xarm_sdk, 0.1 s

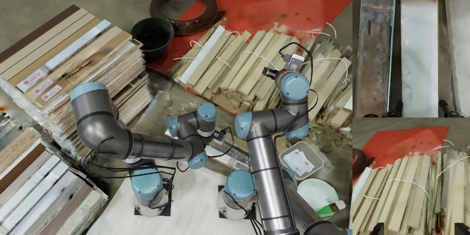R 344 -317 446, 70 -12 -70, -32 -94 -15, 88. L 233 -46 60, 0 1 -100, -88 48 0, 45. Camera -472 22 1418, 54 4 -84, 4 -100 -2
right.set_servo_cartesian([344.3, -317.3, 446.0, -167.5, -44.2, -27.4])
right.set_gripper_position(850)
left.set_servo_cartesian([233.1, -45.8, 60.2, 179.9, 0.4, -118.7])
left.set_gripper_position(435)

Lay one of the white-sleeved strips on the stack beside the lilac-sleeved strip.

left.set_servo_cartesian([235.5, -47.0, 62.5, 180.0, 0.2, -117.9])
left.set_gripper_position(50)
